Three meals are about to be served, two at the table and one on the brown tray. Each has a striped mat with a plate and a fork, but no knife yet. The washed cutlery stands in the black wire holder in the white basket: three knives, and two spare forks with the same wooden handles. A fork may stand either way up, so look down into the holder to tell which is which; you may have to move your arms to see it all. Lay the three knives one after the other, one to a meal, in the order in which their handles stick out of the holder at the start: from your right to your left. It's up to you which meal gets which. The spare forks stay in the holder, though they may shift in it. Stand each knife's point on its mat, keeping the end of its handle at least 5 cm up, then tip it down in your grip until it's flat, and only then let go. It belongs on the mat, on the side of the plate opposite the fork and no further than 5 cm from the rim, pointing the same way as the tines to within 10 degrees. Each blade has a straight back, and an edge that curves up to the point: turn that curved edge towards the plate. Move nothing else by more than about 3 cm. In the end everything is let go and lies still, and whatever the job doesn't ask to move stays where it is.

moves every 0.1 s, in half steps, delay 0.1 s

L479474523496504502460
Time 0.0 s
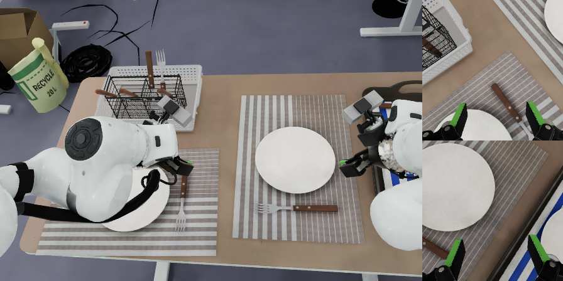C555 R561692368483585550583485553089e600581242 L455693374521587544579511439089e395583257

L456446548494510502460
L443424563492512502460
L451430554490512502464
L456436552490510502473
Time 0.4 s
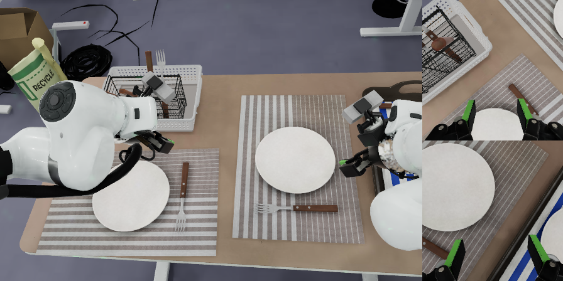C555 R561692368483585550583485553089e600581242 L445681384522590538574510433057e392583257

L453432558492510502483
L453432558492510502492
L455434554492510500500
L453434558492512500500
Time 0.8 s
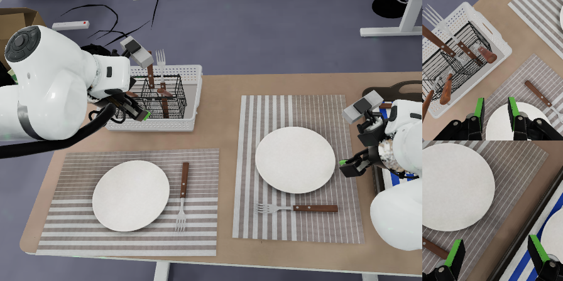C555 R561692368483585550583485553089e600581242 L435667396523592532569508428040e392583262

L451434558492512500500
L451436560490512502500
L449438563490514502500
L458460550492512500500
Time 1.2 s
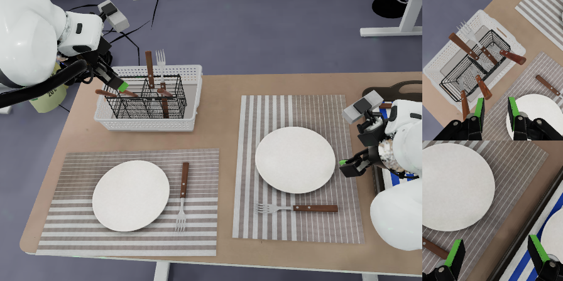C555 R561692368483585550583485553089e600581242 L424654408524594525562505422040e394584271

L474478533494510498500
L487492519496508500500
L487490517496506500500
L487492515
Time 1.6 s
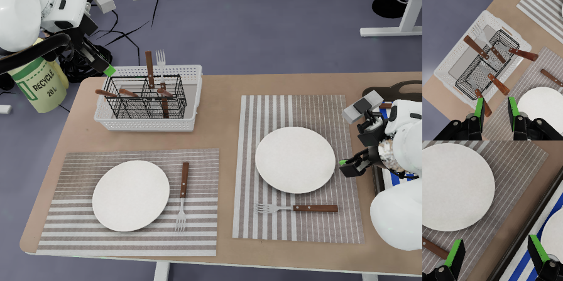C555 R561692368483585550583485553089e600581242 L420651413525595520558502419040e397586279

L489494513498504500500
L490494510
L493492512498502500500
L491494512496504498500
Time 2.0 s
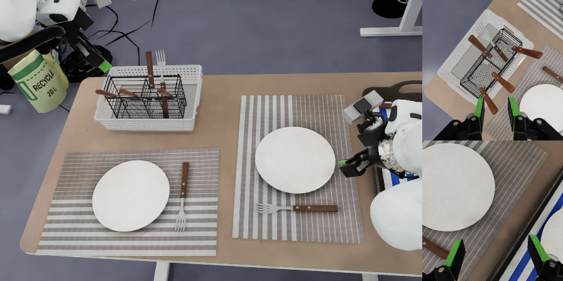C555 R561692368483585550583485553089e600581242 L417650415525595519556501417040e398587283

L492496510
L496496506
hold
hold
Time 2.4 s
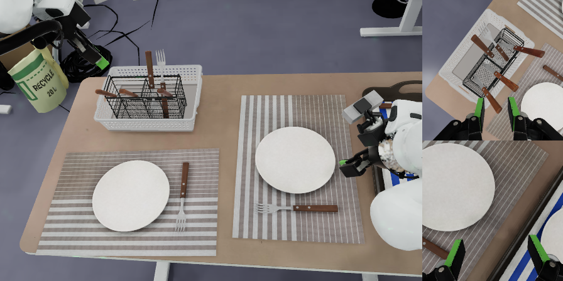C555 R561692368483585550583485553089e600581242 L416649417526595517555500417040e399588285

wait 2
R496500500e500500502
R488498505e498500506
R474498509498500502500e497500514
R461496516496500502500e493500524
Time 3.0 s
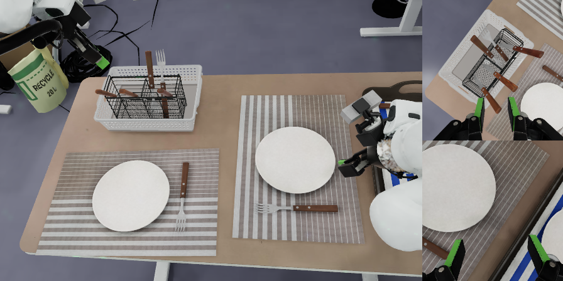C555 R559692368483585550583485553089e600581243 L417649417526595517555499417040e399588285

R449496518494500502500e492502532
R439494523494502500500e490502537
R433496523494502500500e486504541
R427496527494504498500e482506547
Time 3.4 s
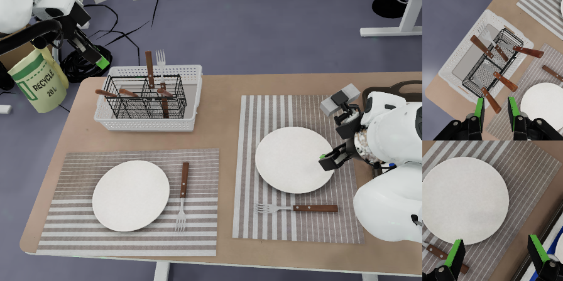C555 R547691372482587547584488553089e597582249 L417649416526595517555499417040e399588285

R421496528494506498500e478508549
R415494530494506496500e474510551
R413496530496508496500e471512553
R413498532500510494500e467516554
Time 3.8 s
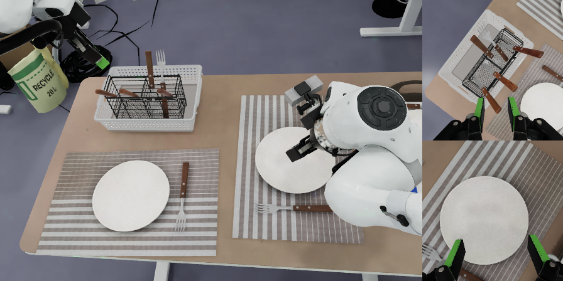C555 R530690378486589544586489550089e592584259 L417649416526595517555499417040e399588285

R411498532502512494500e461520554
R412496534506514494500e456524552
R410494536508516494500e450526548
R412494536512518493500e446530545
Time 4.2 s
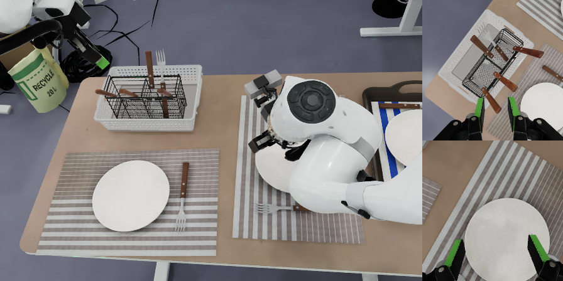C555 R511690383493588547590485541089e584588269 L417649416526595517555499417040e399588285

R412492538516518493500e444534543
R412488538520520495500e442536537
R412486536524520499500e439540533
R410482534526520501500e439542527
